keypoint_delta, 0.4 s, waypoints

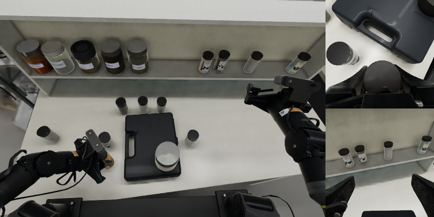R 333 388 303, 16 40 90, 98 2 -18, 99. L -189 594 149, 38 88 29, 64 -2 -77, 43. Camera 694, 3 86 52, 100 -3 0

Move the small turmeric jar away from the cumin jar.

R500500500496500501504500499 L500491502476498538531497471
